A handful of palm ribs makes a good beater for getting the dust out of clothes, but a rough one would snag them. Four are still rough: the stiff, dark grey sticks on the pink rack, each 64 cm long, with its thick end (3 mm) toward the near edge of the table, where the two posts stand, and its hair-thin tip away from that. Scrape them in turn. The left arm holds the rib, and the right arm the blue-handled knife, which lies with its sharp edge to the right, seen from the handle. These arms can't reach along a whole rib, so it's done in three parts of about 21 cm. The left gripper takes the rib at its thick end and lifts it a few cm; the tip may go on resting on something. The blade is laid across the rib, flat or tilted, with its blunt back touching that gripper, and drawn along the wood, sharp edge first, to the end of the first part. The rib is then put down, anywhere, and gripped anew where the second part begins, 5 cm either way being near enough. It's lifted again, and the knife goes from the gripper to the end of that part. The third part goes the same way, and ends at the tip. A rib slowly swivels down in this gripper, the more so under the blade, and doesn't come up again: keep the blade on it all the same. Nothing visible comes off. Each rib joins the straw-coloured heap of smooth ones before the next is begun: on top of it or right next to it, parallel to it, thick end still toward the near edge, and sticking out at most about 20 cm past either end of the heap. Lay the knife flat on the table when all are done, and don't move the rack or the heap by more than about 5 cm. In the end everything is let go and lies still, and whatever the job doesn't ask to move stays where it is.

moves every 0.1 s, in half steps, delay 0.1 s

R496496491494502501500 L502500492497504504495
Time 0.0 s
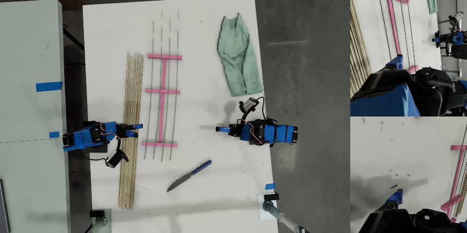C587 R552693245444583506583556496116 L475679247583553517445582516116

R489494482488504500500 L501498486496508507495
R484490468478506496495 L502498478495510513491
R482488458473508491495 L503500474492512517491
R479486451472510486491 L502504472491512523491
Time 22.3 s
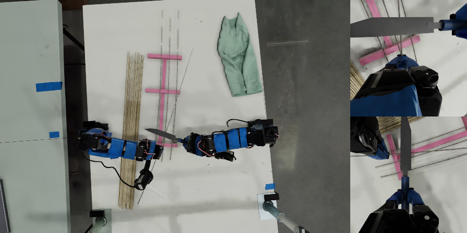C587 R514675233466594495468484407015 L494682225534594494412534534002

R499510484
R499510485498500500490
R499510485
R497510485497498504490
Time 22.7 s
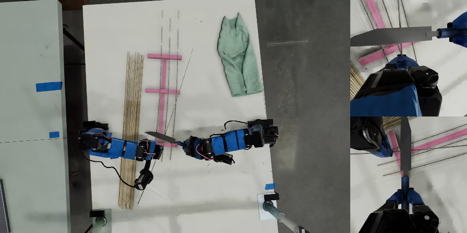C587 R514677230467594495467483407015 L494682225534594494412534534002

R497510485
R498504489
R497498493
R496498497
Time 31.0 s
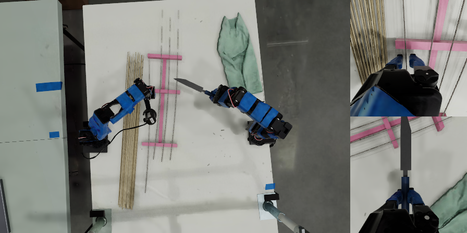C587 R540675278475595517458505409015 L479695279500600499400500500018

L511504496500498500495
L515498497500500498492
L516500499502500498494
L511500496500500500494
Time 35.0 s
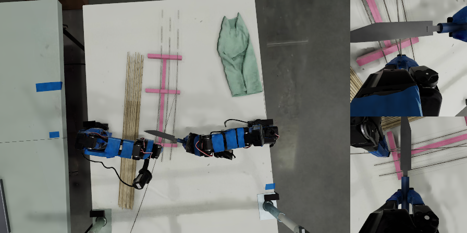C587 R514676233468595496472486405015 L494682226540591493413540529002

R500508480
R500506482497500504490
R498500481497500505490
R498500481497500505490
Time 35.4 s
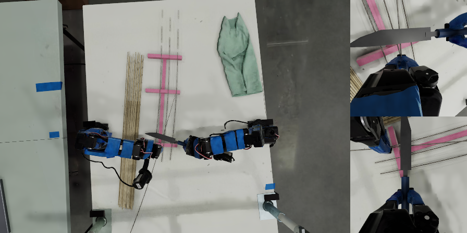C587 R515679231470595495471486405015 L494682226540591493413540529002

R497500485497500505490
R498498491
R497492495
R497492495
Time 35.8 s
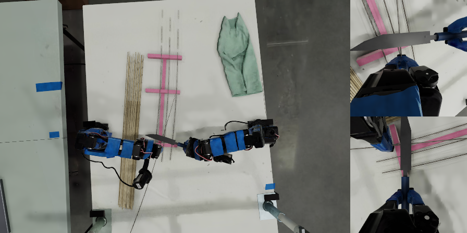C587 R515680229470595495471485405015 L494682226540591493413540529002

R497494495
R499496496
R499496496
hold
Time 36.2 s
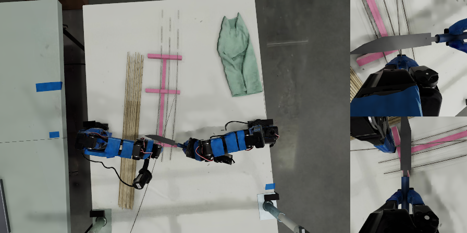C587 R514679229468594494471484406015 L494682226540591493413540529002

hold
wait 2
R500512490
R500526480498500500490
R504522472496500499490
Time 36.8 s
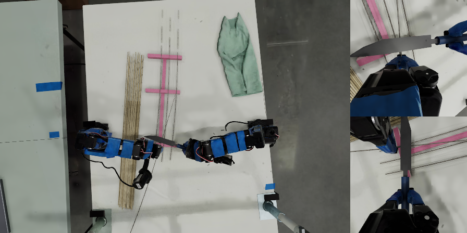C587 R514680227467594493471483406015 L494682226540591493413540529002

R506510469496500501490
R507506477
R505504487
R509502514502500498490
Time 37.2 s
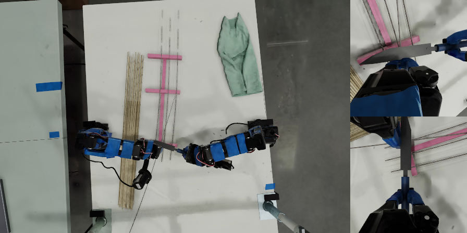C587 R514681223465593491470480407015 L493682225539592493413539530002

R515502538507500497490
R519502559507504495490
R520502571507508495490
R521504576507510497490
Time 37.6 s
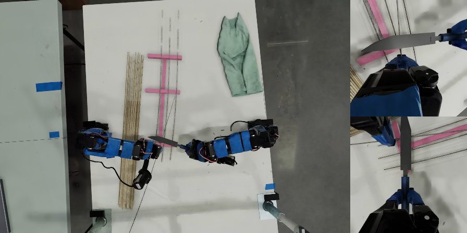C587 R517681229467594494470483406015 L493682225539592493413539530002

R520506571507510497490
R520506571507512495490
R520508571507512495490
R520510571507512497490
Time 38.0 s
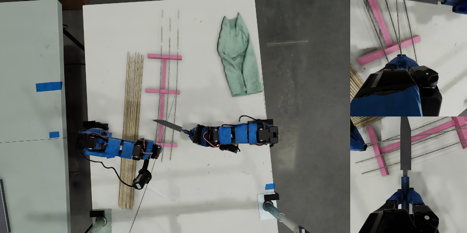C587 R521682243468595500464488408015 L493683225539592493413539530002

R521510569507510497490
R523510570505510495490
R523510570505512495490
R525512568505512497490
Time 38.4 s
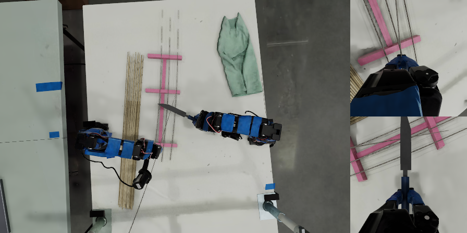C587 R525683256470595506457492410015 L493683225539592493413539530002

R527514567505510497490
R532510566505510497490
R534510564505510497490
R527488550505508497490
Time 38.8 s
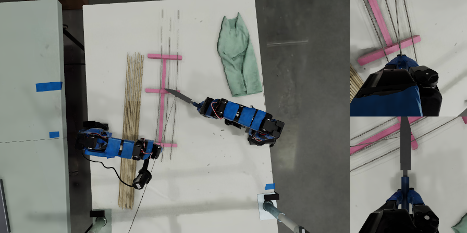C587 R530685269473596512451497413015 L493683225539592493413539530002

R519464538503506496490
R505464495500502500490 L484500519501494504500
R495476456497498504490 L468502536503492505500
R493484433493494503490 L452506547504488509500
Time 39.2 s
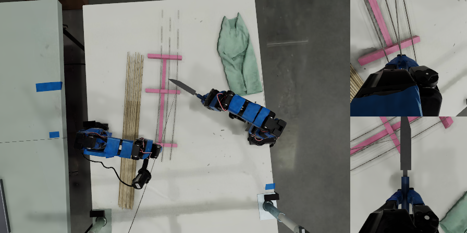C587 R533680273473595514449498414015 L492682227539592494413539529002

R492486429493492503490 L443510550504488511500
R492486437493492503490 L446510546504488511500
R492488437493494503490 L443512548503488513500
R491490433493494503490 L441512549503486513500
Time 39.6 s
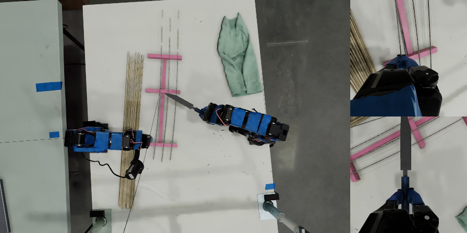C587 R530677260470595508452492412015 L483684236534594499409534522002

R491490435493492505490 L443512548504486511500
R492494441493494503490 L446516546504488511500
R493496443494494501490 L441522547503486513500
R494496450494494501490 L447522542503488513500
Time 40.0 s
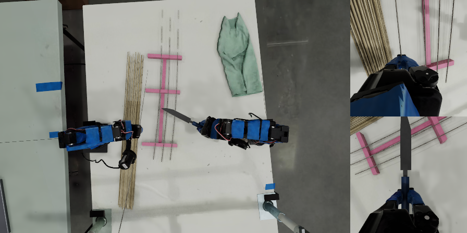C587 R528675247466594502456486411015 L472686246528596505405527516002

R494500458494496499490 L450528543504488511500
R495500464496496497490 L448536545504486511500
R498502477 L461526531502488509500
R500504492 L476528516499492506500
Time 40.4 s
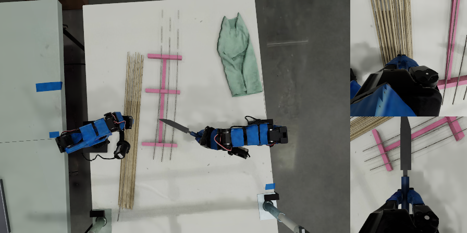C587 R526674239465593498459482411015 L463692254520598509402519510002

R502504500 L486536509
L483526503499498506514
R502504500 L482512496496500507510
L496486491497502504508
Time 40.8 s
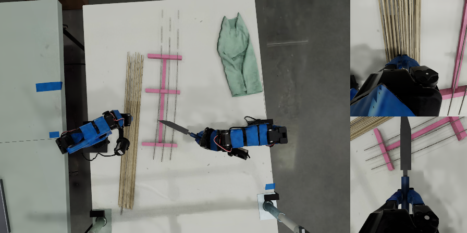C587 R526674238465594497459482410015 L461696256520597511402519507008

L505468487
L523466468494502499500
L534474446490504500500
L521486457493506503500
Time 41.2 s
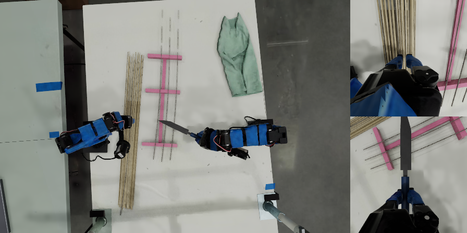C587 R526674238466594497459482410015 L463691252520598508402520506012

L521498455493508503500
L532504445491504502500
L534504444493506505500
L534506442493506505505
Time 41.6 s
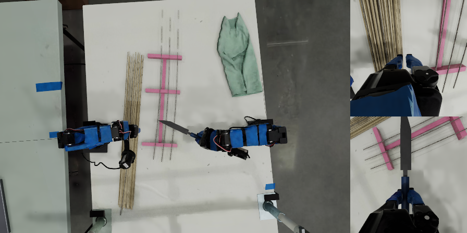C587 R526674238466594497459483410015 L469689243521598503402520507012

L537506438493506505505
L532506441495508505500
L529506447496506507500
L524508450498504508500
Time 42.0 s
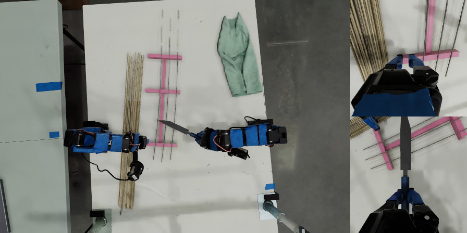C587 R526674238466594497459483410015 L477689232520598498402520508016

L519508457498504508500
L513508466498502508500
L506506481
L501506484501502506500
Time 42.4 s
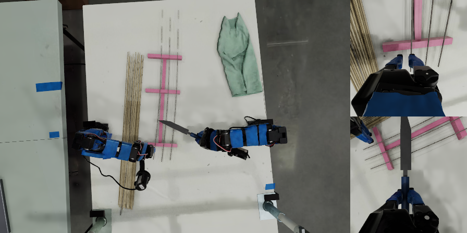C587 R526674238466594497459483410015 L482690224519598496402520509016

L506504483
L504506482
L503506486501502506500
L500506488501502506500
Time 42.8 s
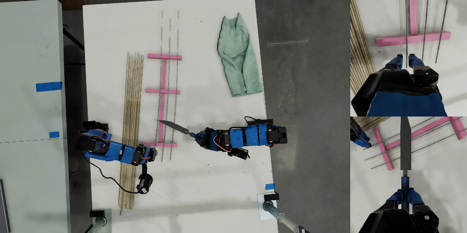C587 R526674238466594497459483410015 L484690221519598495402519509016

L501504486
L501504486
L500504490
L497506495501500506500
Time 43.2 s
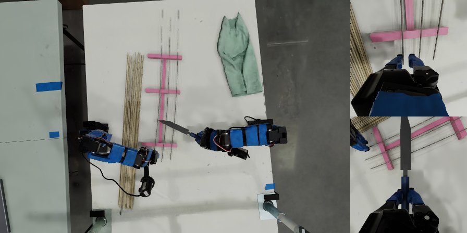C587 R526674238466594497459483410015 L486690219519598495402519510016

L494506499
L492506498
L492504498
L492504500
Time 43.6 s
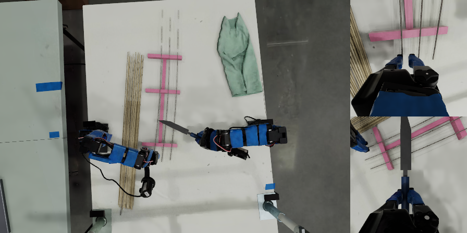C587 R526674238466594497459483410015 L486690218518598495402519510016

L496504499
L498502500
hold
hold
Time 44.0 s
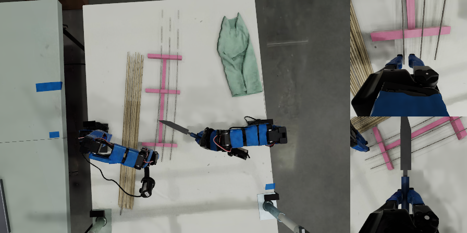C587 R526674238466594497459483410015 L485691218516599495402517510016

hold
L502512502
L503524507500498500500
L501528504
L501526504
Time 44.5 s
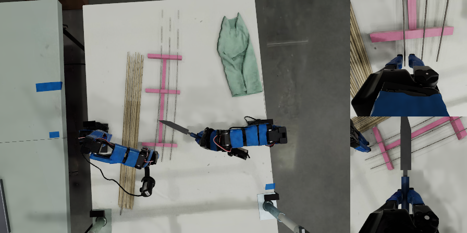C587 R526674238466594497459483410015 L485693219516599496402516510016

L505514503500500498495
L508506502500500500495
L514500501500500498493
L515500499500500498495
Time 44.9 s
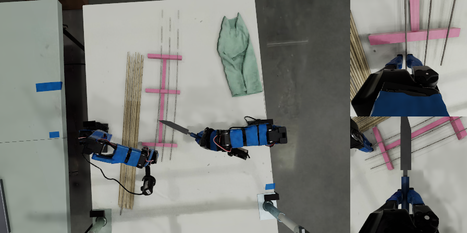C587 R526674238466594497459483410015 L486696219515599496402515510012

L510500500500500498495
L505500503500500500495
L503500505500500500495
L504500503
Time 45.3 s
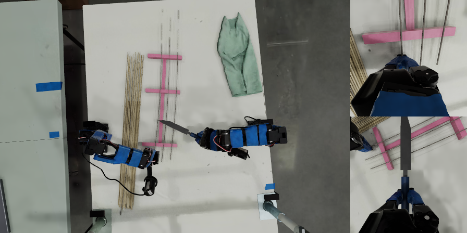C587 R526674238466594497459483410014 L487696218516599496402516510002

L502500502
L501498504
L501500504500500500506
L505478505501504496500
L509456506499506494500
L518448512500516488500
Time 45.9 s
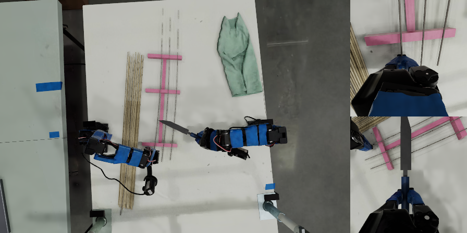C587 R526674238466594497459483410014 L487694219515599496402515511002

L523452519503526486500
L523462525505526487500
L525468528505526485500
R487502493500498502490 L520472522505522487500
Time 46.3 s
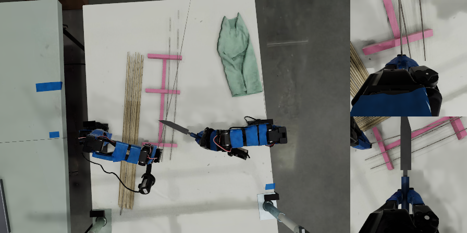C587 R526674238466594497459483410014 L491686222522597495407522529002

R474504487 L515476517504516491500
R460504478500496502490 L508492510503508495500
R454504476500494502490 L505504505
R471504484 L502506502
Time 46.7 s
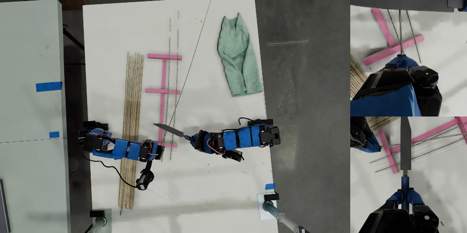C587 R520675235466594496461482410014 L494683225526596496411526538002

R476502489500498502490
R472500486500496502490
R472502486
R484502491
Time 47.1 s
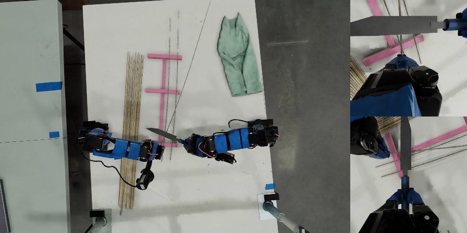C587 R515676232466594495464482409014 L494684225526596496411526538002

R494504489
R498504487
R501506486498500502490
R498506487
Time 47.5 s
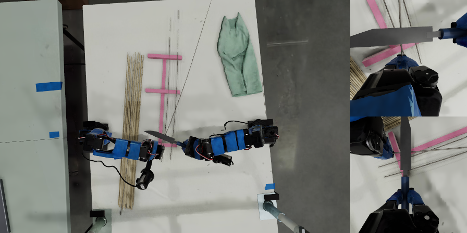C587 R514677230467594494464482409015 L494684225526596496411526538002

R498508487
R497502487497500505490
R498502491
R495494495499500506490
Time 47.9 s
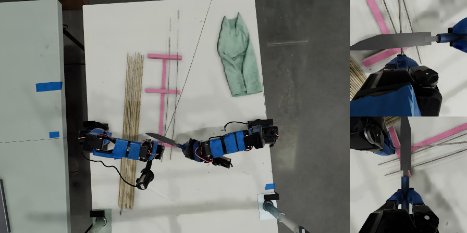C587 R514680228468595494464482409015 L494684225526596496411526538002

R496492497
R496492499
R496492499
R496492499
R496494499
hold
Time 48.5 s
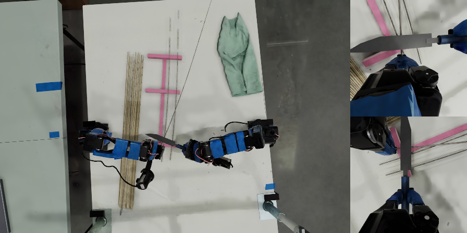C587 R514680227467594493464481409015 L494684225526596496411526538002

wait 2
R500514490498500500490
R500528478
R506524471496500497490
R508514469496500499490
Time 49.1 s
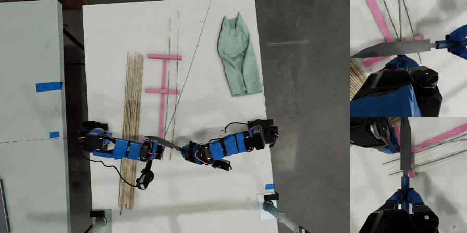C587 R514682224465593491464478409015 L494684225526596496411526538002

R507508477
R507504487
R512502513
R519500537507498495490
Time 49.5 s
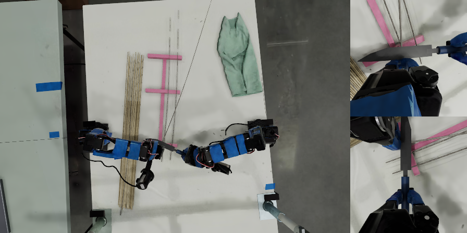C587 R514682222464593490462476411015 L494684225526596496411526538002

R525500560507504493490
R526500573507508495490
R528500575507508495490
R528502573507508495490
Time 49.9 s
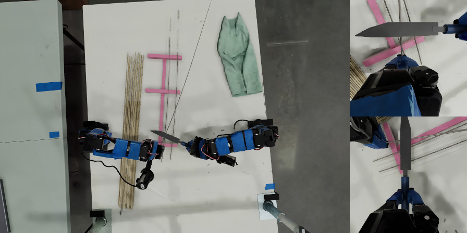C587 R520682233466594495461481410015 L494684226526597496411525538002

R528504573507510495490
R528506573507510493490
R528508573507510493490
R528508573507510493490
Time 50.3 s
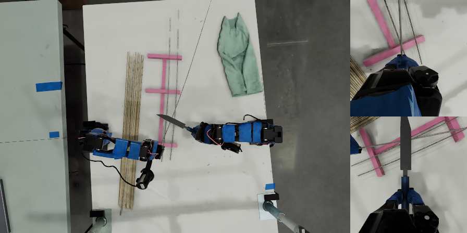C587 R525682247468595502455487412015 L493684226526597496411525538002

R528510571507508493490
R530510571506508493490
R532510572506510493490
R533510570506510493490
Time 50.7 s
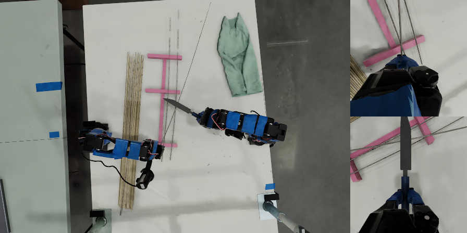C587 R530683261471595508450493413015 L493684226526597496411525538002

R525490556503508495490
R520468543503506495490
R512460502503492496490 L486490491497494504500
R506464471500482498490 L473480484496488507500
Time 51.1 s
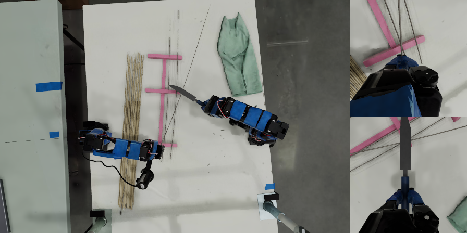C587 R533679269473596512448496415015 L493684226526596496411526538002

R508476463500482498490 L457472479494478511500
R507488465500482498490 L450468474493476513500
R508500479499490494490 L447478469495474515500
R506504491499496494490 L448488463497474516500
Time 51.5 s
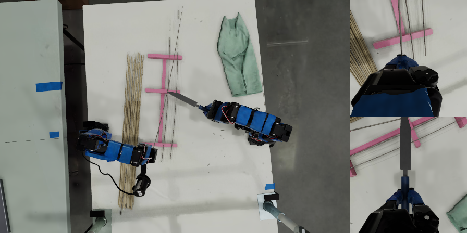C587 R534675263471595510456496410015 L486678222520598495405521521002

R506504499 L464522458500488518500
R506504499 L480550457505498517500
R506504499 L487554465505500517500
R504502499 L491558465507502516500
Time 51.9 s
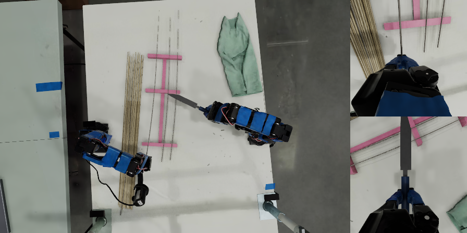C587 R534675263472595510457497410015 L480683215511599496401511513002

L493564462507502514500
L493546474506502511500
L495534485503502507500
L497534487502500502500
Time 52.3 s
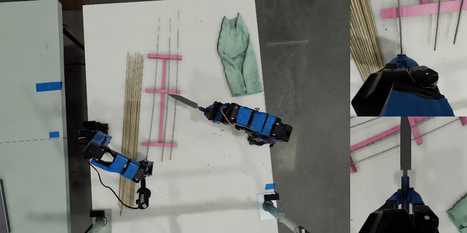C587 R535675262473596509457497410015 L479693210502600500401502514002

L491522492502498502514
L491506496502498502511
L496482509500498500509
L500464522
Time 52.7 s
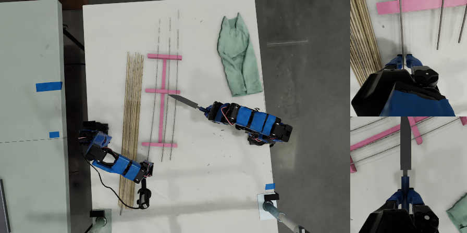C587 R535675262473596509457497410015 L479696208503600500401502514012

L500468549502496502500
L505482568
L501492566502494502500
L501496566500492500500
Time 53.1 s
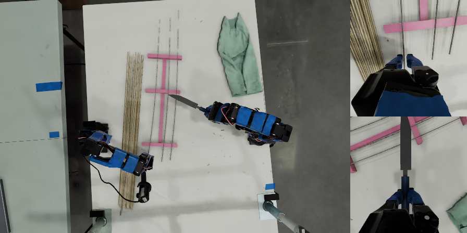C587 R535675262473596509457497410015 L480691217503600500401503514013

L502498572500494500500
L504500578500492500500
L503500547500494500500
L502502549500494500500
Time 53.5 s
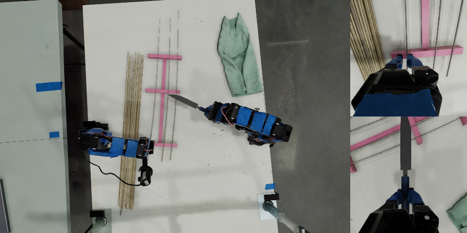C587 R535675262473596509457497410015 L480690230502600500401502511013

L504502562500496502500
L503502576500492502500
L500502549500494502500
L498504549499494504505
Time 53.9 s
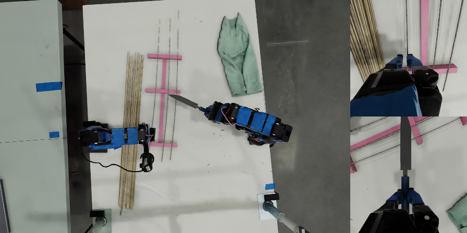C587 R535675262473596509457497410015 L481690242503600501401503510013

L499504555499496504505
L500504559500492502500
L498502549499494504500
L497502526
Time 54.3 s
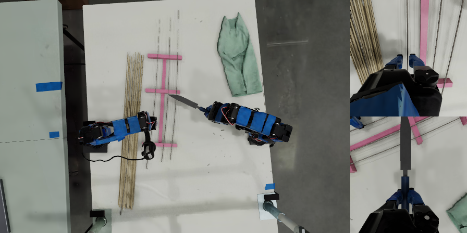C587 R535675262473596509457497410015 L482691252503600501400503508018

L496504520
L498502522
L497502524
L498502518500496502500
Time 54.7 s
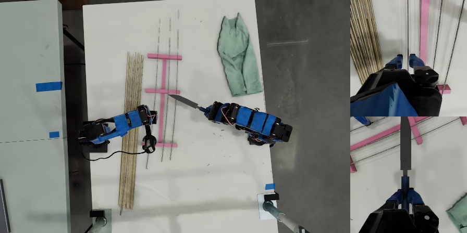C587 R535675262473596509457497410015 L483691257503600501400503508018

L497504516
L497502516
L497502516
L497502516
